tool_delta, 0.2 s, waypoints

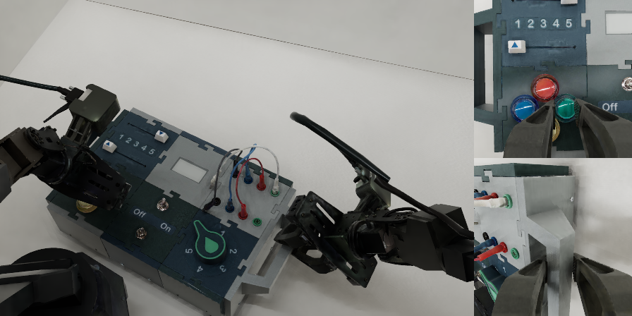R 77 724 346, -57 75 32, 66 66 -37, 21. L -193 678 417, 22 90 36, 86 0 -51, 18. Camera 795, 0 83 56, 100 0 0

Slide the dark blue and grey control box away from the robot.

R498503504499499498479 L515460493502494500510
